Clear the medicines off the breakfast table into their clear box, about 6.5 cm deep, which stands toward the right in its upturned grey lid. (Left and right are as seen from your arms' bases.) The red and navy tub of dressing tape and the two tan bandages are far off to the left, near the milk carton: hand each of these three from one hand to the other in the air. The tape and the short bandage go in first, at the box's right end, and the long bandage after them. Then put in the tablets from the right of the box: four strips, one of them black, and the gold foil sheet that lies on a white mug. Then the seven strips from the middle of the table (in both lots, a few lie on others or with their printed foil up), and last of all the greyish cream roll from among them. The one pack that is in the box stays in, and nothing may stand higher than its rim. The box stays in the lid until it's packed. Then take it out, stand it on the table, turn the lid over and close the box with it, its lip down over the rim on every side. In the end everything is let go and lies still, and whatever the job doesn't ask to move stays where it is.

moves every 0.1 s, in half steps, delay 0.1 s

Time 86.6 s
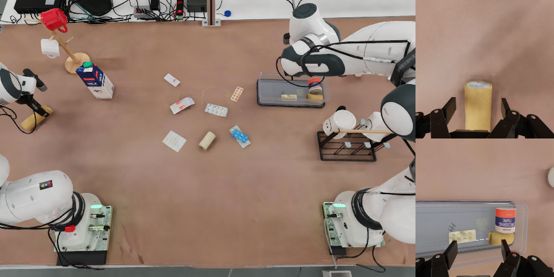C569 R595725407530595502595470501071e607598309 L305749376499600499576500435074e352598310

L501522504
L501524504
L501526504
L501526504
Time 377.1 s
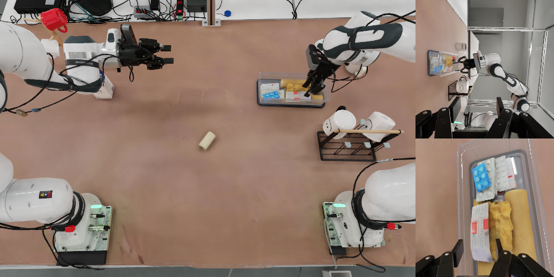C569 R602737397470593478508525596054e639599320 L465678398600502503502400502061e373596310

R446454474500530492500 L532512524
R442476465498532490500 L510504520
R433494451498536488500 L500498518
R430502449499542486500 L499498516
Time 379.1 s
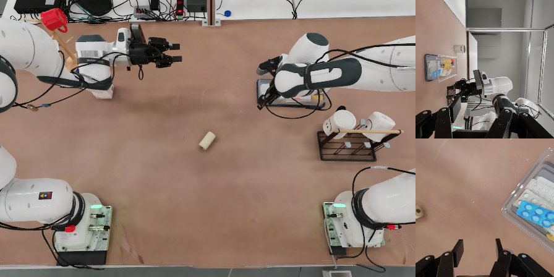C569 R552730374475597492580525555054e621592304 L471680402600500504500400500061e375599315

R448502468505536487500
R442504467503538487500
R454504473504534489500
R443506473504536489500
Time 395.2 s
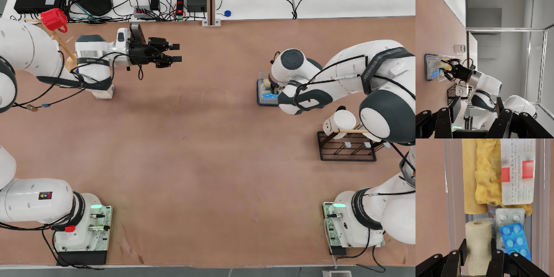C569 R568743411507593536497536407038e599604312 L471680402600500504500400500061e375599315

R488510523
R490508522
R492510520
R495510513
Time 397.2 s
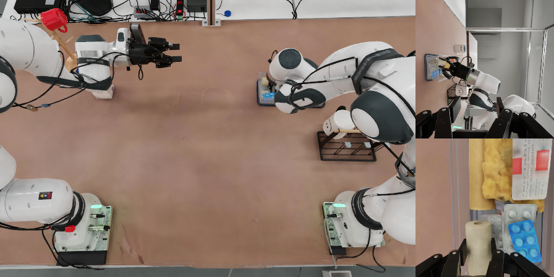C569 R566745414506592538499538407038e597607313 L471680402600500504500400500061e375599315

R503500493
R503502493
R503500495
hold
hold
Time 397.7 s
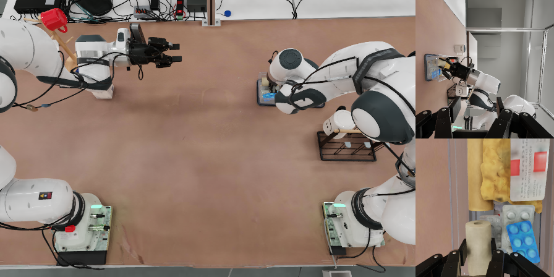C569 R566745414506593537498537407038e597606313 L471680402600500504500400500061e375599315

hold
hold
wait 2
R500502500500500500514
R500502500500500500507
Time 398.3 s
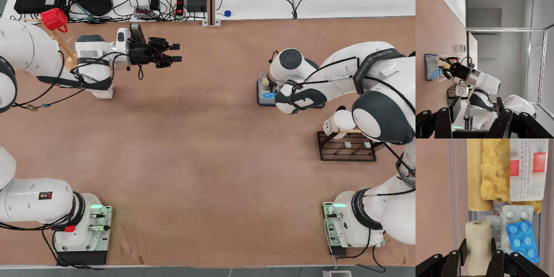C569 R566745414506593537498537407038e597606313 L471680402600500504500400500061e375599315

R500502500500500500507
hold
hold
hold
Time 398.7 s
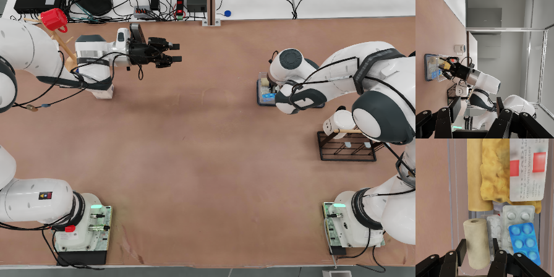C569 R566745414506593537498537407045e597606313 L471680402600500504500400500061e375599315

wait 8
R501466496
R504432489
R513400475494500501500
R525380460488500500500
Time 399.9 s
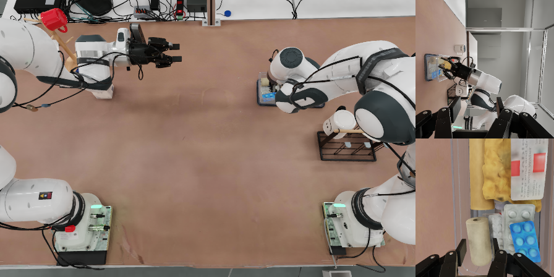C569 R566742414506593537498537407045e599604311 L471680402600500504500400500061e375599315

R542374436478500504500
R550378416469502508500
R558384406466500511500
R562388404464500514500
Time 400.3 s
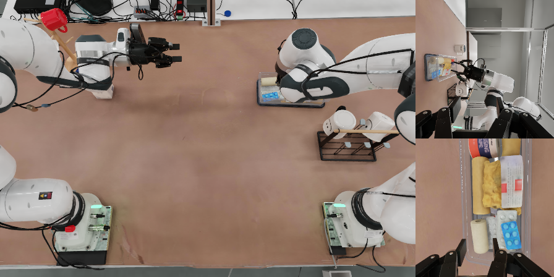C569 R571725406506596527497527404045e611594303 L471680402600500504500400500061e375599315

R545420430476500511500
R524454458487500507500
R508484480
R498502492
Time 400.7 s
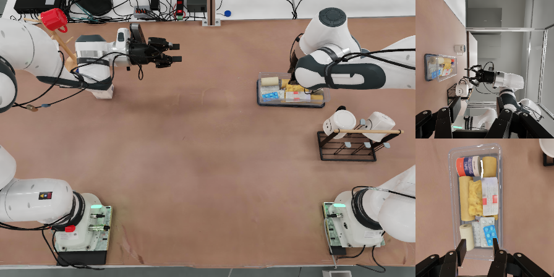C569 R578712396501599515497515401045e623588293 L471680402600500504500400500061e375599315

R498508500
R497504507
R500500510
R500500510
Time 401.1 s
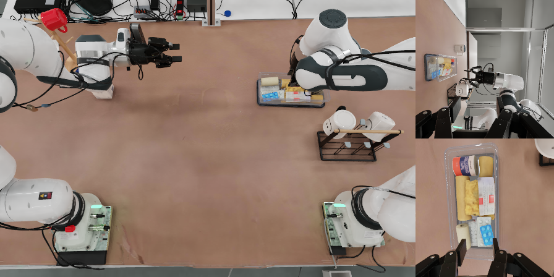C569 R578713395501599514497514401045e623587293 L471680402600500504500400500061e375599315

R500500510
R498500509
R496500509
R496500509
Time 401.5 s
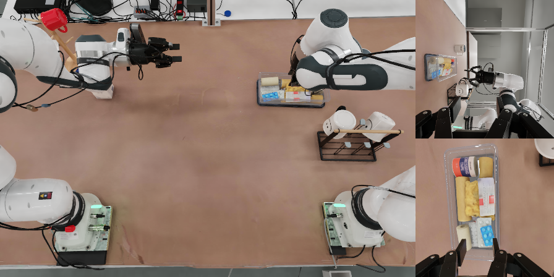C569 R578713395501599514496514401045e623587293 L471680402600500504500400500061e375599315

R497500507
R499500504
hold
hold
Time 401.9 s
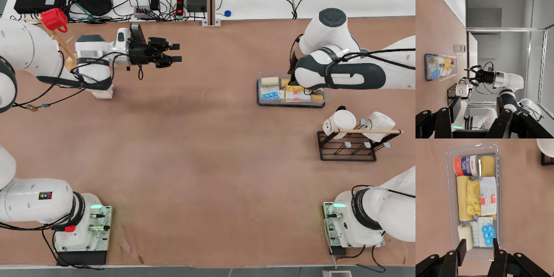C569 R578713396501599514496514401045e623588294 L471680402600500504500400500061e375599315

hold
hold
R518522490500500500487
R537544480500500500487
R554564473500500500488
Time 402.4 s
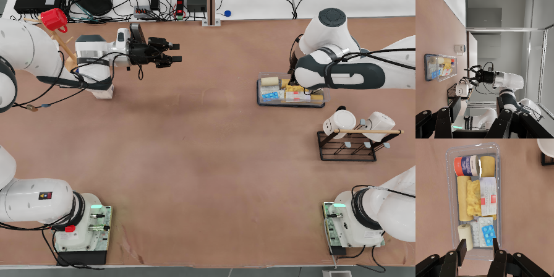C569 R578713396501599514496514401044e623588294 L471680402600500504500400500061e375599315

R565576466
R568580464
R566576462
R547552470
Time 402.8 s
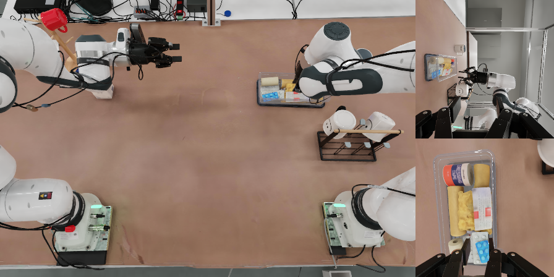C569 R587724393502599513496513401032e622588296 L471680402600500504500400500061e375599315

R536548476
R527546480
R519536484
R516538487
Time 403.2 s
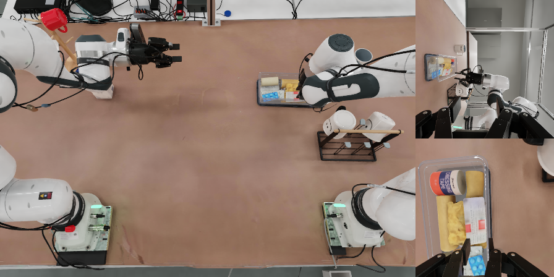C569 R591731390501599513496513401032e622589298 L471680402600500504500400500061e375599315

R512538489
R511528492
R509528492
R507526493
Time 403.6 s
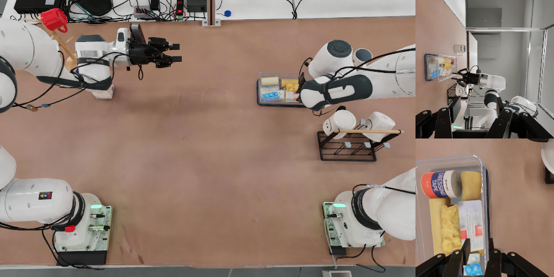C569 R593737389501599513496513401032e619591301 L471680402600500504500400500061e375599315

R504526491
R504520491
R502518491
R502518491
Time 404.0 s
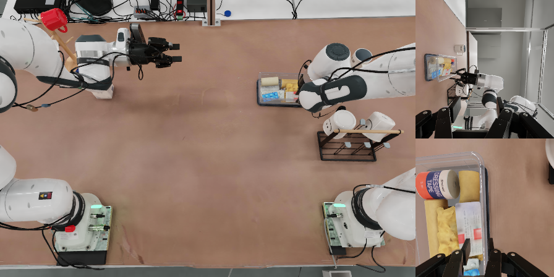C569 R593740389502599513496513401032e618592303 L471680402600500504500400500061e375599315

R502518491
R502520491
R502516491
R503510493
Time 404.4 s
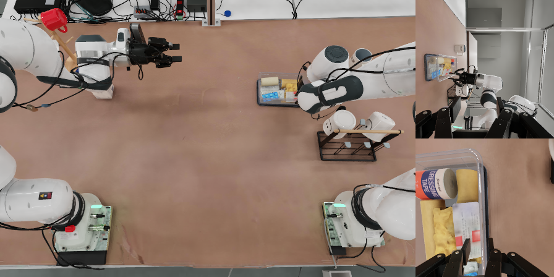C569 R593742389501599513496513401032e617593304 L471680402600500504500400500061e375599315

R503504493
R503502493
R501500494
R501500494
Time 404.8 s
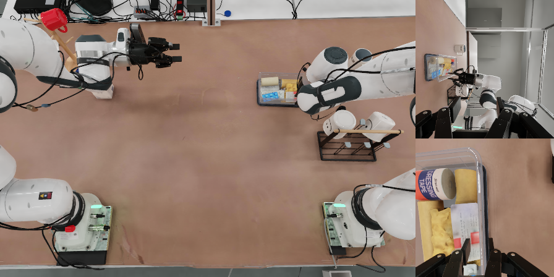C569 R594743389502599513496513401032e616593305 L471680402600500504500400500061e375599315

R502500491
R502500491
R502500491
R501498496
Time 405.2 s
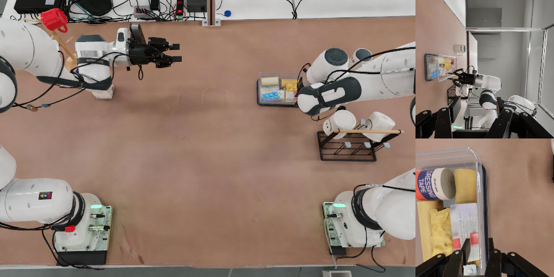C569 R594744389501599514496514401032e616593305 L471680402600500504500400500061e375599315

R500496498
R500494498
R498494498
R498494498
R498494498
R500494498
R500496498
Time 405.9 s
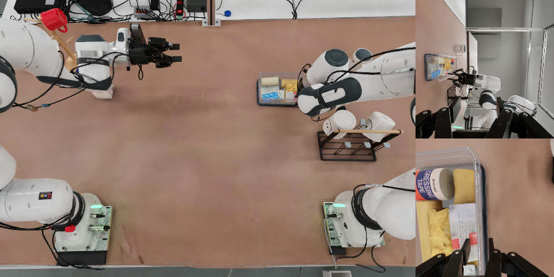C569 R594744389501599514496514401032e616593305 L471680402600500504500400500061e375599315

hold
hold
R502500498498500500468
R502500498498500500468
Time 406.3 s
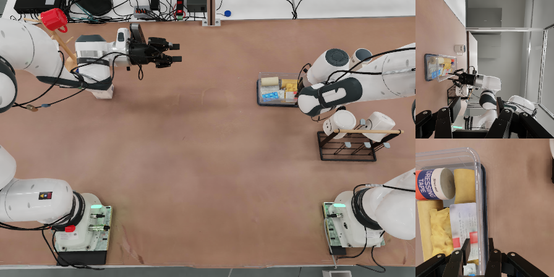C569 R594743389501599514496514401032e616593305 L471680402600500504500400500061e375599315

R502500500500500500469
R502500500500500500485
hold
hold
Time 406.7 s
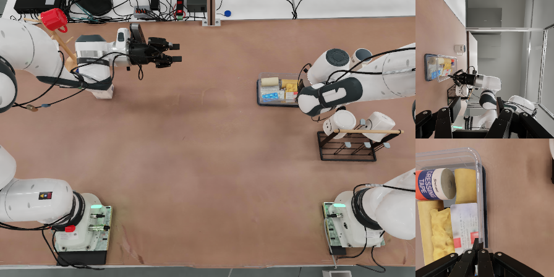C569 R594743388501599514496514401003e617593304 L471680402600500504500400500061e375599315

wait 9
R500476498
R500452500
R487430505500490500497
R472412514502480500497
R452422526504466499497
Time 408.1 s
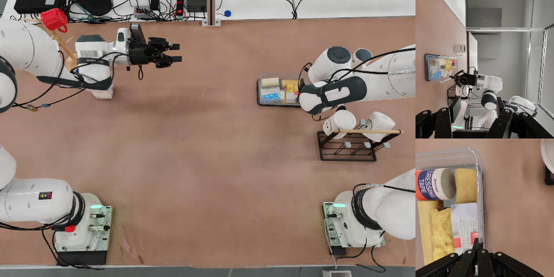C569 R594741387500599512497512401003e618592303 L471680402600500504500400500061e375599315

R437442533504456499497
R426466540506450499497
R419484543504448499497
R416494546504448499497
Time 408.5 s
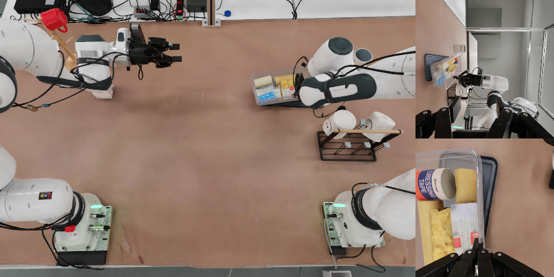C569 R587732388497599512520513403003e621589298 L471680402600500504500400500061e375599315

R416500550502448500497
R418504556502450500497
R418506558502450500497
R418506558502450500497
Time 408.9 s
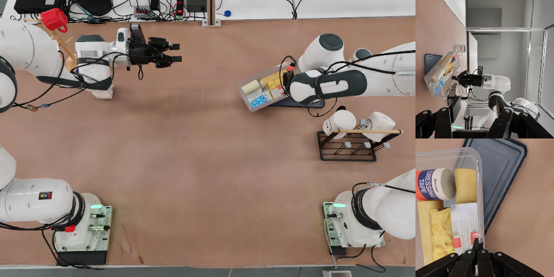C569 R578731389494599512543513411003e619590299 L471680402600500504500400500061e375599315

R416506556502450500497
R413506555502450500497
R413506555502452500497
R411506553500452502497
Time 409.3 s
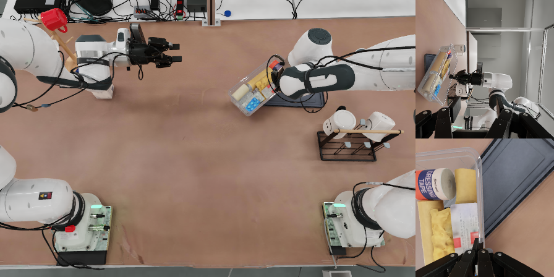C569 R567731393491599510568513428003e615593304 L471680402600500504500400500061e375599315

R411506553500450502497
R411508553500450502497
R411508553500450502497
R410510551500452502497
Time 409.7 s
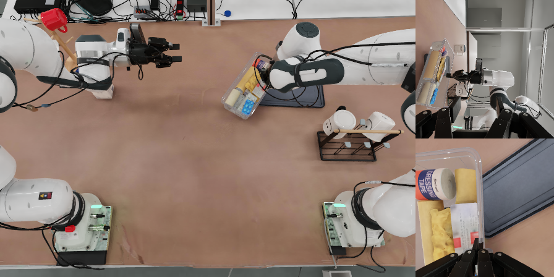C569 R557731397489599507585513449003e612596308 L471680402600500504500400500061e375599315

R410510549500450502497
R408510549500450502497
R410512549500450500497
R410516549500450500497
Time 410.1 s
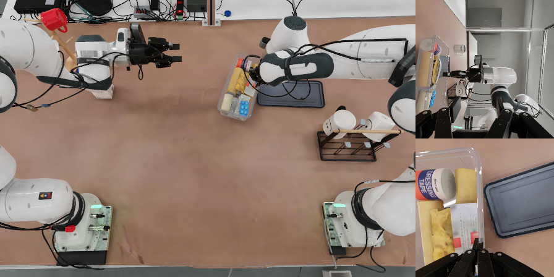C569 R546731400487599504595514474003e609600313 L471680402600500504500400500061e375599315

R412522551500450500497
R428540547502460500497
R446552544502472498497
R461560539502482498497
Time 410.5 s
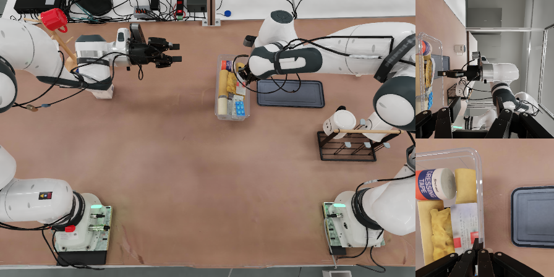C569 R536732403485599500599515497003e606606319 L471680402600500504500400500061e375599315

R473548530501490496497
R479542527502494498497
R481534524
R482532524
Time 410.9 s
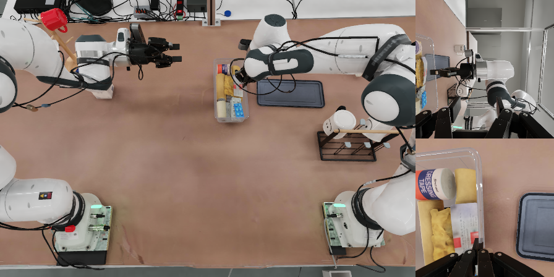C569 R534738404485599498599515503003e604610323 L471680402600500504500400500061e375599315

R482532524
R482530524
R481532524
R481534526
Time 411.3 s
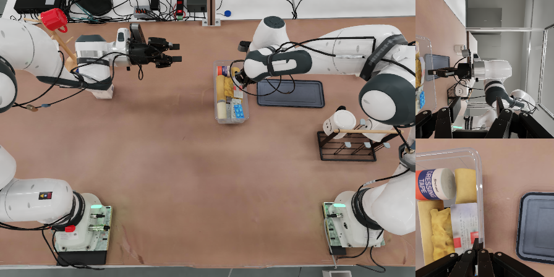C569 R534740404486599497599515503003e603611324 L471680402600500504500400500061e375599315

R481532526
R481528526
R481522526
R481518524
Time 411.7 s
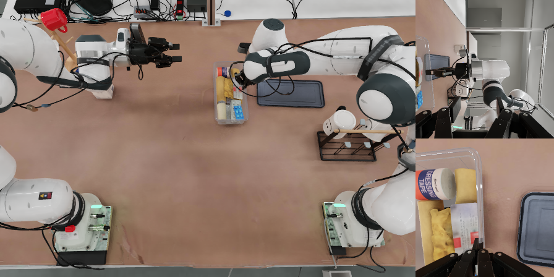C569 R534743404486599497599515503003e603613325 L471680402600500504500400500061e375599315

R482514524
R484514520
R489512515
R493508507
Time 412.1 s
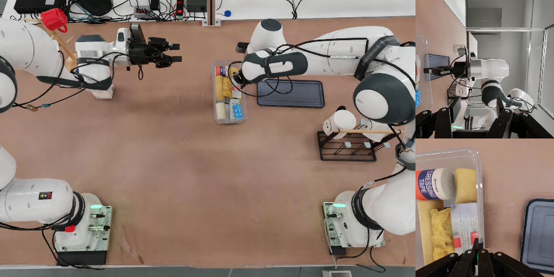C569 R532744406486599499599515505003e602614326 L471680402600500504500400500061e375599315

R498504502
R502504498
R503504495
R503504495
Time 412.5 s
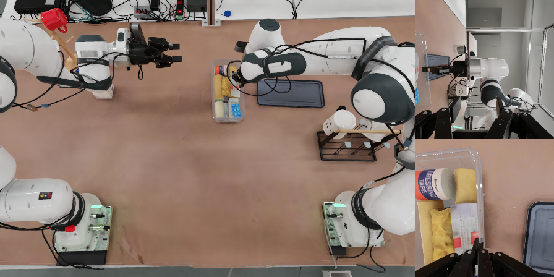C569 R532744407485599500599515504003e601615327 L471680402600500504500400500061e375599315

R503504495
R503504495
R503504495
R503504495
R503504495
R503504495
R503504495
R503504495
R503504495
R503504495
R503504495
R503504495
R503504495
R503504495
R503504495500500498523
R503504495500500498523
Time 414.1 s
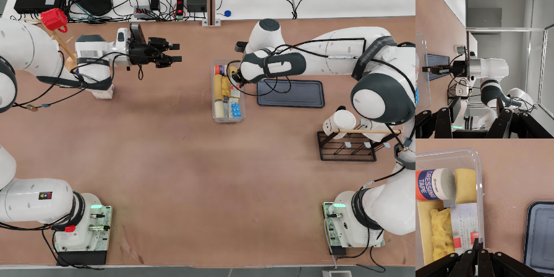C569 R531744407486599500599514503003e601615327 L471680402600500504500400500061e375599315

R503504495500500498523
R500498502502498500511
R496488509
R494484511
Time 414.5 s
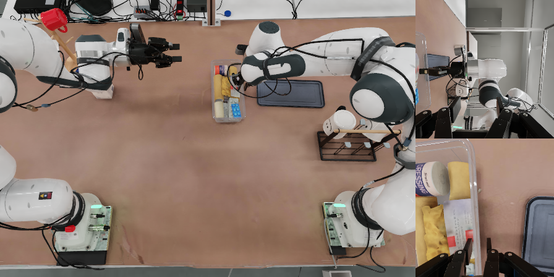C569 R533747406487599498599513503026e601616327 L471680402600500504500400500061e375599315

R496484509
R497486505
R497488505
R498492502
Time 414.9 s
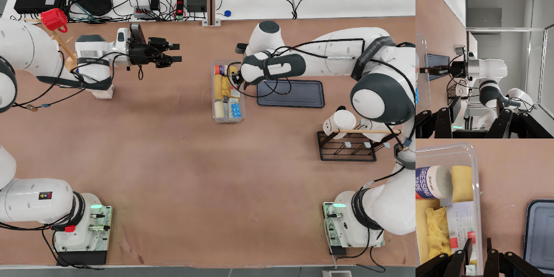C569 R532746407486599500599514503026e601616327 L471680402600500504500400500061e375599315

R500496500
R508462498498500498500
R516428499498502498500
R535416493497518496500
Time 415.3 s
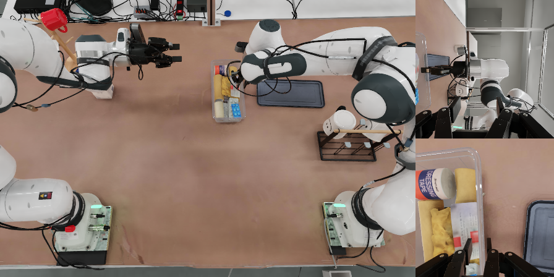C569 R532743407486599500599514503026e602614326 L471680402600500504500400500061e375599315

R551418488495534497500
R563444479493546497500
R569472467493552495500
R568490462491554496500
